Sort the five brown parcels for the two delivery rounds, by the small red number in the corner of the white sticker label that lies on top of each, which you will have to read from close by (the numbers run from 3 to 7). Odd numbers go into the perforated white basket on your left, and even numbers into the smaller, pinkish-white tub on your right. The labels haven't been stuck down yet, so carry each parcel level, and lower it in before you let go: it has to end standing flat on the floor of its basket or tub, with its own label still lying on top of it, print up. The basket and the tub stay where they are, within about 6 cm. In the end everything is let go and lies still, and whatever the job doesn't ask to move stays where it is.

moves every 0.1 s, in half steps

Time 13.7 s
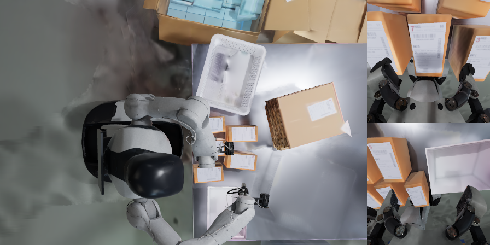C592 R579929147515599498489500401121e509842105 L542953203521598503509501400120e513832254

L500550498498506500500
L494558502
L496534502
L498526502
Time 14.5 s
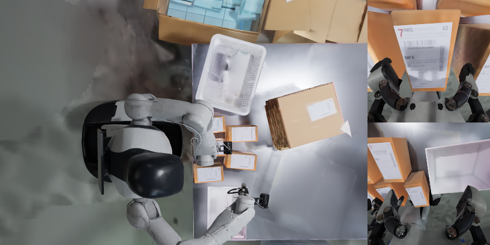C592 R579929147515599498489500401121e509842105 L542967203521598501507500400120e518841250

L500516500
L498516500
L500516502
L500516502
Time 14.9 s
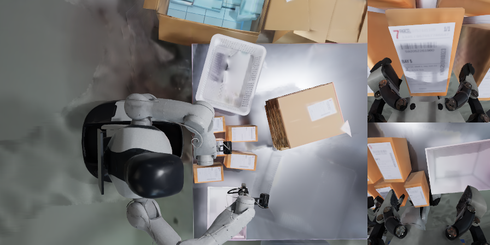C592 R579929147515599498489500401121e509842105 L542970203521598501507500400120e519843249

L500510502
L500504500
hold
hold
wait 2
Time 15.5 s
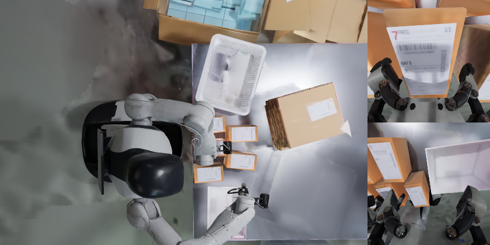C592 R579929147515599498489500401121e509842105 L542970203521598501507500400120e520844249

L500502502500502498460
L500500502500502498460
L496500502502500500460
L498500500500500500460
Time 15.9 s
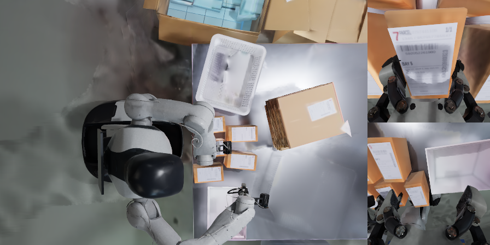C592 R579929147515599498489500401121e509842105 L543970203522598501506500400091e520844249

L498500500500500500460
L498500500500500500460
L500500500500500500460
hold
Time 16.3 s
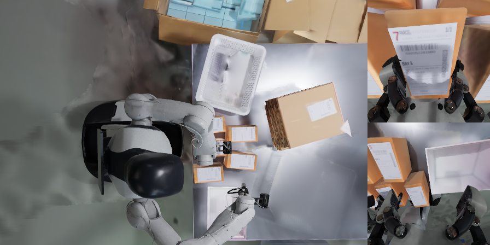C592 R579929147515599498489500401121e509842105 L542970203522598501506500400090e519843249

L498472500
L498442500
L508420497
L512416495
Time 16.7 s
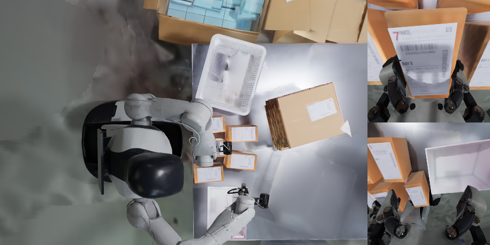C592 R579929147515599498489500401121e509842106 L541960203520598502506501400089e516837251

Re499488512 L508416497
Re497486514 L508440497
R502498496 L510440497
L506432500e458450505
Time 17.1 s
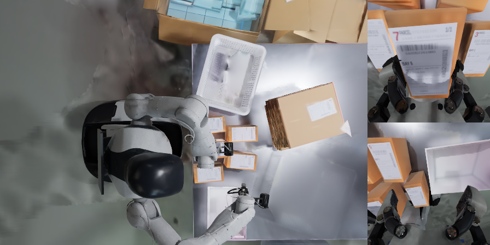C592 R580929147515599498489500401121e509841107 L541950203520598502507501400089e512830255

L510418497e448442504
L512440497
L512440507
Re497486514 L509432515
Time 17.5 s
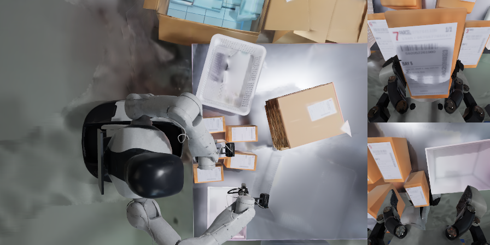C592 R579930147515599499489500401121e509840107 L541937204519598502506501400089e503821257

Re497486516 L515424515e445454512
R503502510 L518444527e449462511
R502508528 L523462546
R501514542502498500500 L524480564500502498490
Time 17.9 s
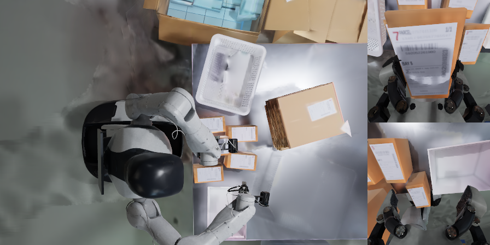C592 R580930150516599498489500401121e510839110 L544928211520598502505500400089e496816261

R501516546502496498500 L523488568
R501516546 L525492572500502498490e483492543
R498512534 L519494547e484492525
R500512532500496500500 L519494547498502496490
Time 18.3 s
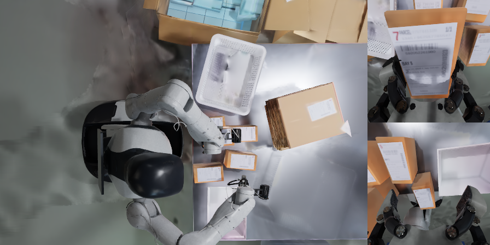C592 R581932157517599499491500400121e513841114 L547928223520598501503500400089e494815269

R503514538e512494537 L520494559498506498490
R501516548500496498500e513494543 L523494574500504498490
R502512528 L517494547
R500514528 L519492547498502498490
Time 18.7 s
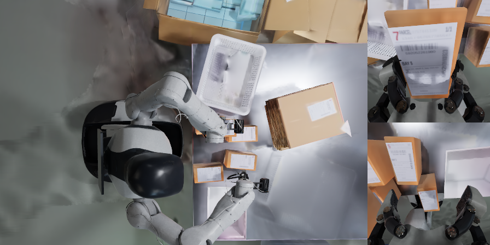C592 R581934164518598499492500400121e515840119 L550928235520598500500500400089e492815276

R501514538 L522492558498506498490e489508549
R501516548502496500500 L527492574500504496490e488510555
R502512532 L519494545
R500512532500498498500e504494534 L519494545498502498490
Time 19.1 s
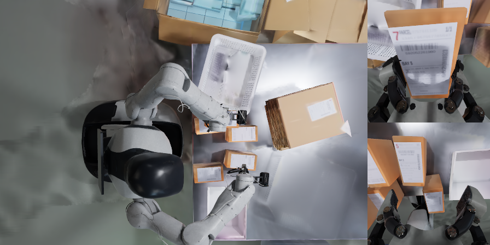C592 R582936170518598499494500400121e517842123 L552928246520598500497501400089e490816283

R501514540e505494542 L524492558498506498490
R503514542498496498500 L529492574
R504512526 L521492548
R500512532 L521492548500502496490
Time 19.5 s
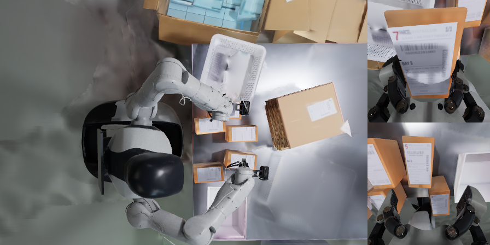C592 R583939178520598499495500400121e519843130 L556928258520598499493500400089e488818289

R501514538500498498500 L522492560500508496490e487514539
R503516548 L527492574e487518545
R500514532e501496538 L521492546498502498490
R500512532502496498500e499496540 L521492548
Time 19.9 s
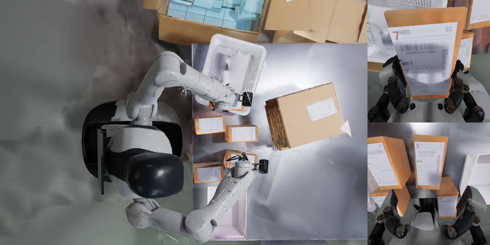C592 R583941186521598500497501400121e520844136 L559928269520598498489500401089e486820295

R506512532 L524492560498504498490
R505512542 L527494574498504496490
R502512530 L521494550
R502512532500498498500 L519494549500502498490
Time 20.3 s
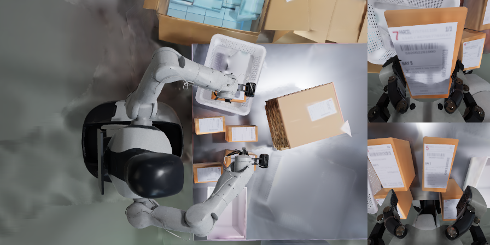C592 R584943192522597500498500400121e521846142 L562928281520598497486500401089e485823299

R503514538500496498500 L524492560500506498490
R499516548e499508548 L529494576500504496490e496526534
R500512532e495502540 L519496549e496520528
R504512528498498496500 L519496547498502498490
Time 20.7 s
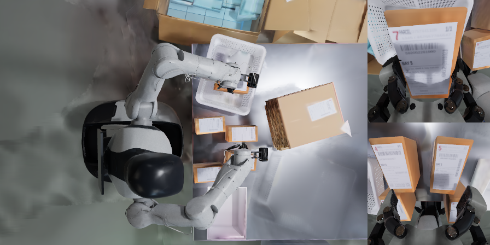C592 R584945199523597501500501400121e521848149 L565927292520598496483500401089e485826304

R506512534 L522496558500506498490
R501518546500496498500 L527496578502504498490
R500512532 L519496549
R500512532 L521502550500502496490e502524522
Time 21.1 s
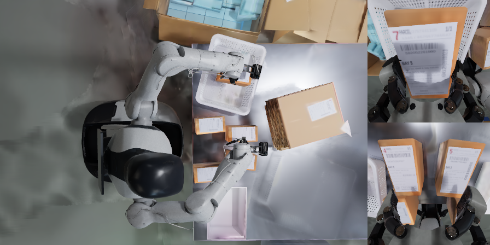C592 R585947205525597501502500400121e522850153 L568928303520598496480500402089e486829306

R503512540500498498500 L522508558498504498490e506532526
R501516548 L525510572498504498490
R500512532 L521504548
R502512532500498500500 L519510547500502496490
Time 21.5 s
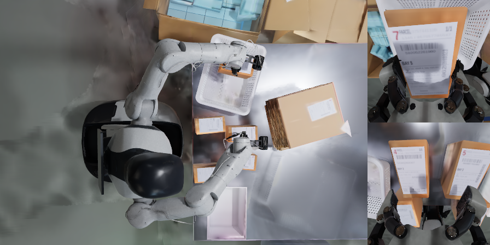C592 R585949212525597501502500400121e522854159 L571930314520598495477500403089e488835310

R504514536500496498500 L521516552500504498490
R501516538 L520518559500502498490
R500512530 L519514547500504498490
R500510526 L518512537
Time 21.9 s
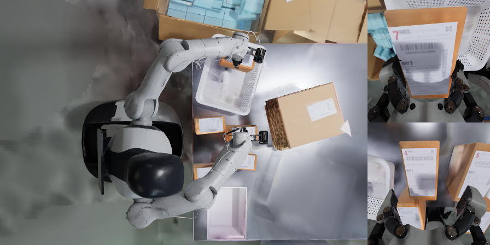C592 R586951219526597501504500400121e522859165 L574935325519598494473500404089e492840311

R501508522e503522510 L516510529e507524511
R501508518e504520506 L512506523e503520510
R497508520 L511504517
R499506514 L511500513
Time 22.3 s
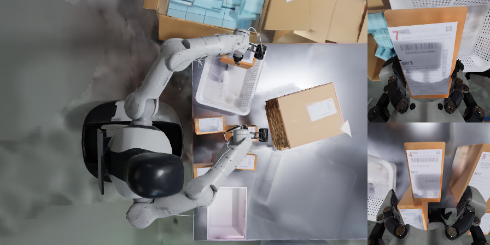C592 R586952221526596501504500400121e522862166 L575937329519598494473500404089e494844312

R499504514 L511500513
R499504512 L511500511
R499504512 L511500511
R499504510 L511498511
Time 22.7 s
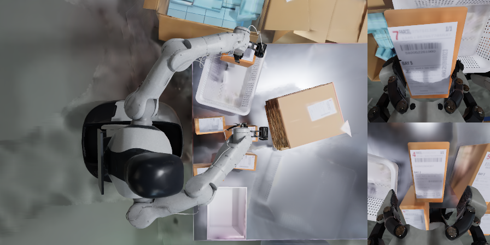C592 R586952223526597501504500400121e522864168 L575938331519598494473500404089e495846313

R500504506 L512496507
R500504504 L510494501
L508492497
L508492497
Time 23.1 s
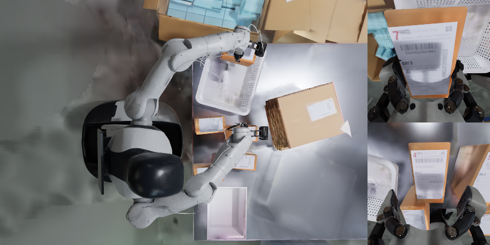C592 R587953224526597501503500400121e521865168 L575939333519598495473500404089e496846313

L508492497
L508492499
L508492499
L506494498
